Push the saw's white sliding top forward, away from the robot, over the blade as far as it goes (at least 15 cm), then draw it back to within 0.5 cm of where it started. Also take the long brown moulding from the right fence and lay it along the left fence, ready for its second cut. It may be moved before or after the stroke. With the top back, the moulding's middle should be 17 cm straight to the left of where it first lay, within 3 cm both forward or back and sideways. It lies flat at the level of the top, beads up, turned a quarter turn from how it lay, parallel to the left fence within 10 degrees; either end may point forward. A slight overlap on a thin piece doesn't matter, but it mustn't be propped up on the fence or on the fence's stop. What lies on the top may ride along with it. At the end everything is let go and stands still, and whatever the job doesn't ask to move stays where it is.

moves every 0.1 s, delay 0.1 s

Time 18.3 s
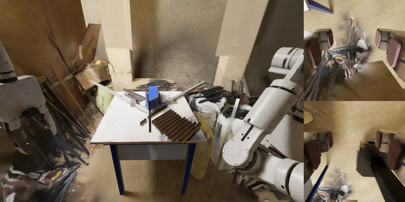C529 R615628326501600496503496400101e571585319 L377608357500600500474500403102e351562315 E500528

R500483500e500483498 L500483500e498481499
R500482500e501482498 L499482500e499480499
R500482500e501482499 L500482500e500481500
R500488500e500488499 L499488499e500488500
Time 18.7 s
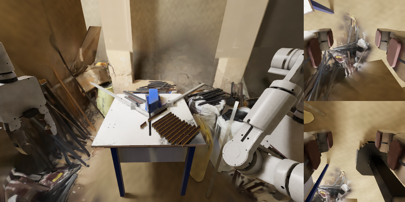C529 R612629327501600496503496400101e568586321 L375609359500600499474500404102e348563318 E500528

R500496500e500496498 L499496500e500496500
Re500499498 Le499498500
Re501500498 Le499498500
Re501500498 Le500498500
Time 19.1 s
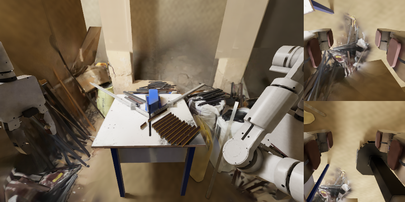C528 R615626326501600496504496400101e571583320 L377606357500600499474499403102e351560317 E500528

Re500500497 Le500498500
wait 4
B505499496
B509497491
B514496487
B517495486
B519494484
B519494483
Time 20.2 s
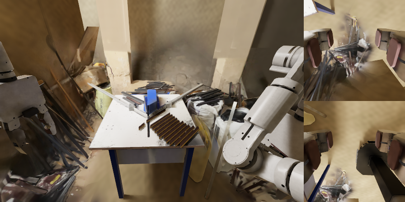C529 R616629327501600496504496400101e573586321 L379610358500600499474499403102e353563317 E500528

B519494482
B519494482
B519493482
B519493482
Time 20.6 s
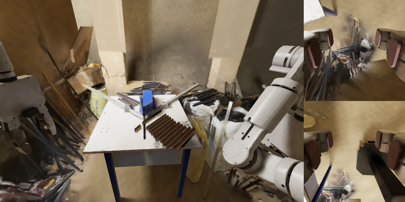C529 R610632330501600496503496400101e566588324 L372612362500600499474499403102e346566321 E500528

B519493482
B519494482
B519494482
B519494482
